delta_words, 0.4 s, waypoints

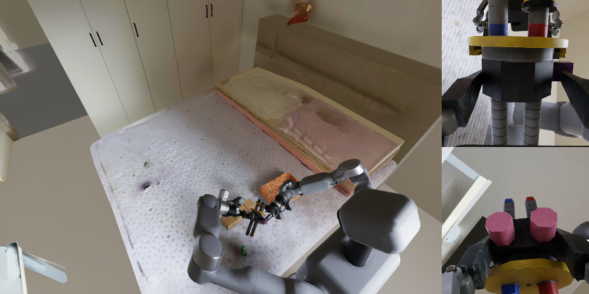R 208 1171 567, -73 -5 -68, 53 -67 -52, 64. L 178 1137 569, 81 58 8, 54 -68 -50, 75. Camera 1495, 0 73 69, 100 0 0

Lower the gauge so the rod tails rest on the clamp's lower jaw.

R up 1 near 1 tipaway 0 close 20 L left 28 up 13 near 3 tipaway 0 open 1
